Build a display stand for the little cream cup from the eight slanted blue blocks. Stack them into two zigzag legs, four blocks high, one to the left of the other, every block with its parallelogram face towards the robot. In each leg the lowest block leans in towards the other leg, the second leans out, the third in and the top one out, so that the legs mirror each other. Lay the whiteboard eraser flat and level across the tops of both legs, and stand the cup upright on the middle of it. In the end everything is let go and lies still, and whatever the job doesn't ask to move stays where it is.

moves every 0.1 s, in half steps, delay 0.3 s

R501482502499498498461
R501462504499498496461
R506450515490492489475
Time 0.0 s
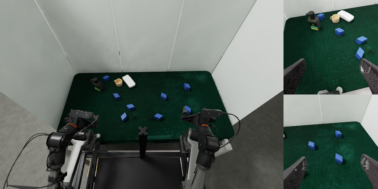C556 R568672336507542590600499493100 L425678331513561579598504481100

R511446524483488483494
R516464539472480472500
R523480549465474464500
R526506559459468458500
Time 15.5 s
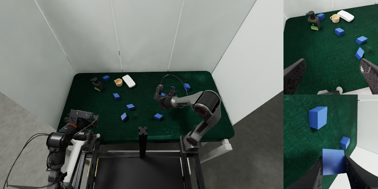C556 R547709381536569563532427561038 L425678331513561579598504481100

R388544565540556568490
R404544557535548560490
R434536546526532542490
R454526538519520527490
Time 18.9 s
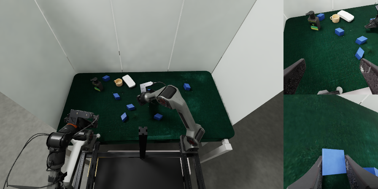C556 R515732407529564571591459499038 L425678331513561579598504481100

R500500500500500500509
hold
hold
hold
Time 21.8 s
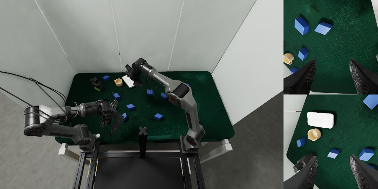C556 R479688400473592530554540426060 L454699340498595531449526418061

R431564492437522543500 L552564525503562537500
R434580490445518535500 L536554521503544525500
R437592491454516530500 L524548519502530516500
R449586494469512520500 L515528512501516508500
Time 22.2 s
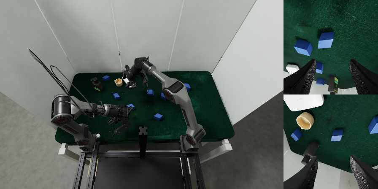C556 R468696400450587505531523408060 L464710344486592536415508447061

R457574499484510514500 L508514505501510504500
R472550504495506508500 L503504503
R480534503500504506500
R487520500
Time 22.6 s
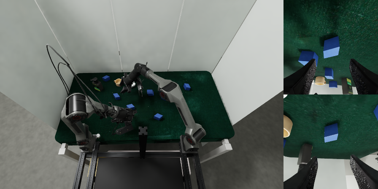C556 R460712398439578488521502402060 L467718346484591538408501461061

R490512497
R494508496
R493506494
R495506493
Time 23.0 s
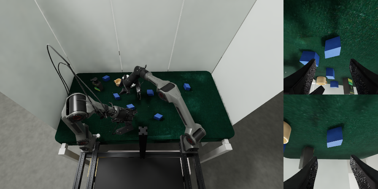C556 R457717399436576490518502402060 L468718346485591539408501462061

R495506493
R496506495
R497502497
hold
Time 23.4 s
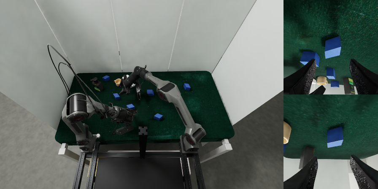C556 R457717399436576490518502402060 L468718347485591539407500463061

hold
hold
hold
hold
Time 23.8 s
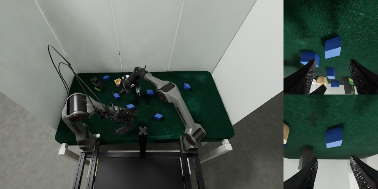C556 R457718398436576490518502402060 L468718347485591539407500463061

R492520496
R485540495497500499500
R476562492
R471572491
R470556498
R471540502
R476524505501502504492
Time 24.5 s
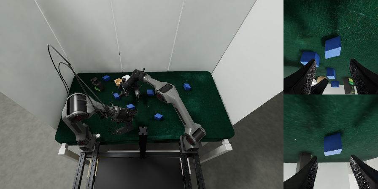C556 R455726397437577488518500402060 L468718347485591539407500463061

R481516505501502504492
R487506505
R491498505
R494492507
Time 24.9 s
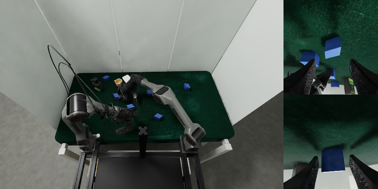C556 R451734396437577488518499402055 L468718347485591539407500463061

R494490507
R496492506
R497494503
R499496503502500499475
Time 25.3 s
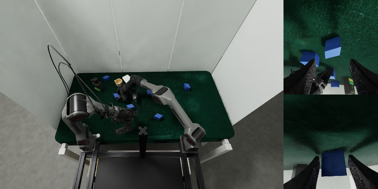C556 R450735396437576488518499402053 L468718347485591539407500463061

R499496503502500499475
R499498503500500500487
R500500500500500500490
R502500499499500498490
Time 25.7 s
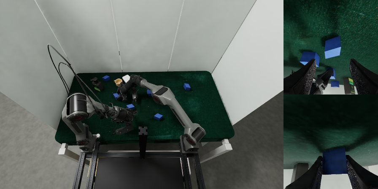C556 R450735396436576488518500402039 L468718346485591539407500463061

R502500499499500498490
R502480499
R502458499
R509430497507498502490
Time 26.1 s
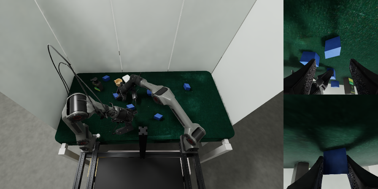C556 R449734397436576489518500402038 L468718346485591539407500463061

R516404496514496503490
R526396497525494505490
R534402500534494506490
R544412503547494506490
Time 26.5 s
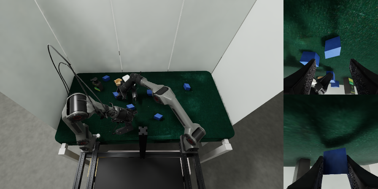C556 R450729397436576490517501401038 L468718346485591539407500463061

R547414506556494507490
R554418508565492503490
R556420507573490501490
R562434507583488493490
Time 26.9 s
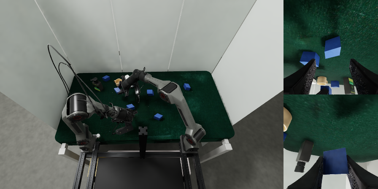C556 R456713396435576502520520404038 L468718346485591539407500463061

R569446508591488486490
R576474510591486470490
R581498511594486459490
R582530508588484444490
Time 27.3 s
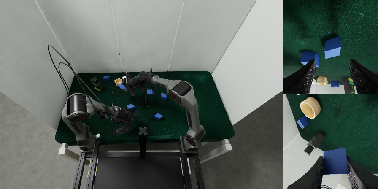C556 R466701396434570527527555421038 L468718346485591539407500463061

R580552509584482434490
R581570511576482423490
R579580511567484417490
R569586513556484422490
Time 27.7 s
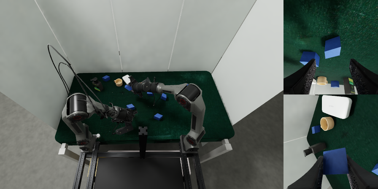C556 R478703396445564554548577458038 L468718346485591539407500463061

R561586514546486428490
R544570516532490448490
R530554517521492464490
R518530513512496481490
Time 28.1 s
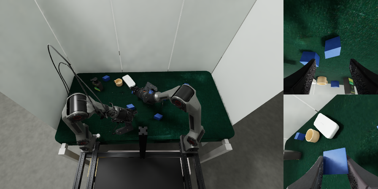C556 R489716398465561571580559489038 L468718346485591539407500463061

R511512507508496488490
R508500505506498493490
R507498506507498495490
R506500504504498494490
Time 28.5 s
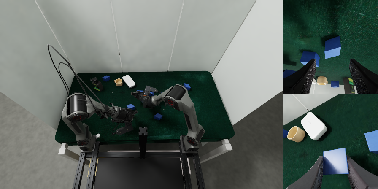C556 R493725399473560576589545497038 L468718346485591539407500463061

R508500504505498496490
R507500502
R504502500
R504502500
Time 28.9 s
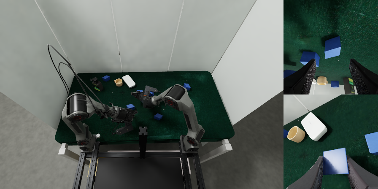C556 R493725400473559576590544499038 L468718346485591539407500463061

hold
hold
hold
hold
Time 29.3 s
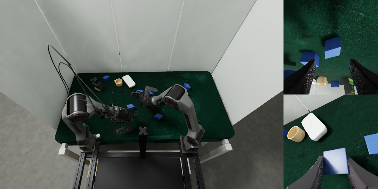C556 R493725400473558577591542500038 L468718346485591539407500463061

R503508518 L498520507
R504516535500502500490 L495540515
R503522542 L494558519
R496522542 L498564522499496496500
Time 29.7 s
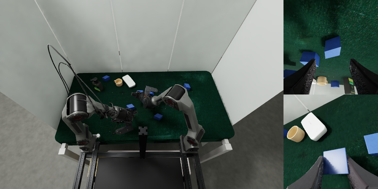C556 R494725400473558577591542500038 L468718347484591539407500463061

R491522529 L501556521
R490522519 L503548518500496496500
R491516510 L503538514500498496491
R492510507 L502530512500498496491
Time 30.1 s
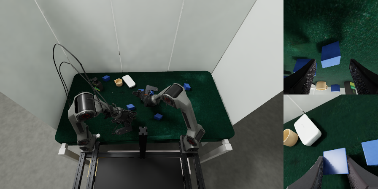C556 R495730405474558577591541499038 L466727349482590539407497464061

R492500507 L503518507500498494495
R492498507 L502510506500496494500
R493498505 L503504503500496496500
R493498505 L503504501
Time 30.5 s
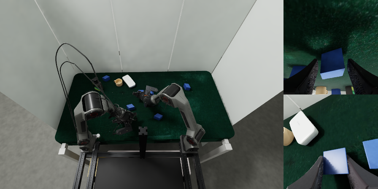C556 R495733406474559577591542499038 L466733351482590540407497465053

R493498505 L503502501
R493498505
R495498504500500500514 L503502501499498496474
R496498501500500500514 L503502501499498498474
